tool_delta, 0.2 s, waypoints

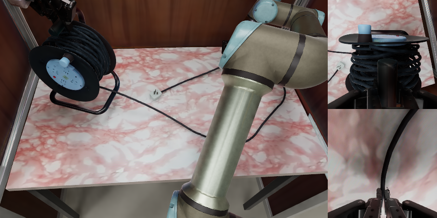R 293 744 774, -40 88 -25, 53 0 -85, 6. L -267 418 573, 6 98 18, -96 0 28, 30. Camera 779, 3 82 57, 100 -3 0

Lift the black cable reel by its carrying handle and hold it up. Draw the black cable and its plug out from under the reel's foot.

R503500505500500500494 L500500506499498500470
